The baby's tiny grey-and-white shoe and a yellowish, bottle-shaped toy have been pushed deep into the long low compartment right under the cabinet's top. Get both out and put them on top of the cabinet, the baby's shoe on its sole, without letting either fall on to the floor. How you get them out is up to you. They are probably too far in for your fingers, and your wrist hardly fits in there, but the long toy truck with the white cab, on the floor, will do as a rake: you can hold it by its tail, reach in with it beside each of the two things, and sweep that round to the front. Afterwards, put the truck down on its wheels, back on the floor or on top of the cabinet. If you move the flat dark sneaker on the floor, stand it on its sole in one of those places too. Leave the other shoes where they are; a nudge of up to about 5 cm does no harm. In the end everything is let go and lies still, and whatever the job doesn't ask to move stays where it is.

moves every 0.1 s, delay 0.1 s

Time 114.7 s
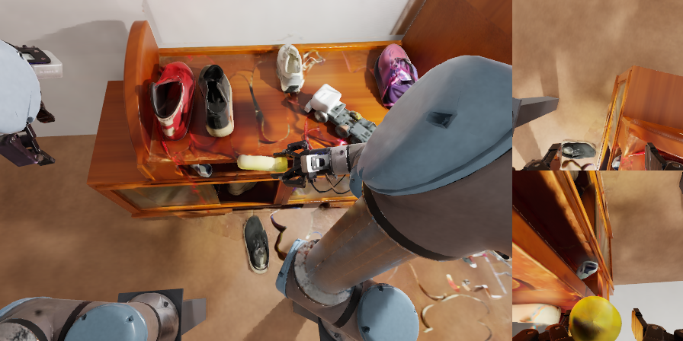C565 R515677334414549514485500401063 L407608311497600499472500596087

R506489517500519501490
R505491517500520501490
R504492517500521500490
R504493517500521500490
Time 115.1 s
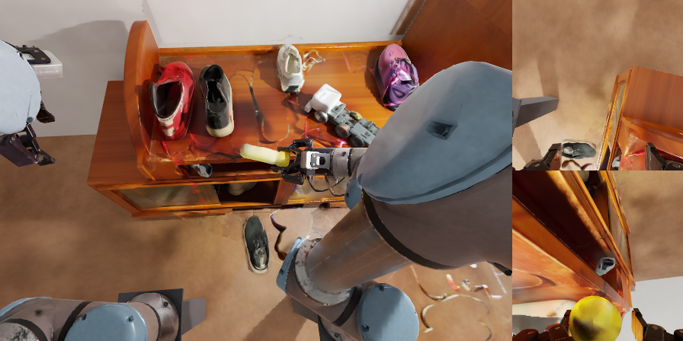C565 R517674339417548529467500406063 L407608311497600499472500596087

R503495517500521499490
R503495516500520499490
R502496515500520499490
R502497514500519499490
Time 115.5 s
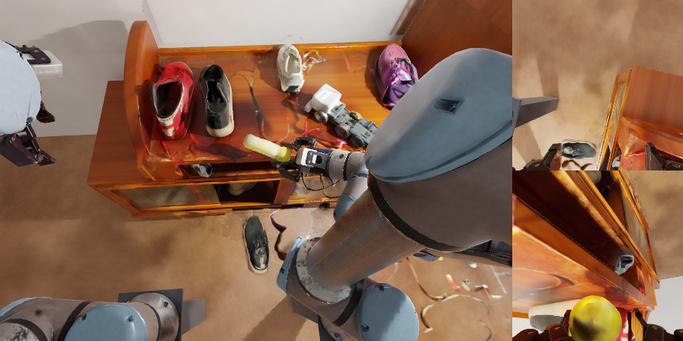C565 R518673343423549542452500412063 L407608311497600499472500596087

R501498514499519499490
R501499514499519499490
R501499514499520499490
R502500516499522499490
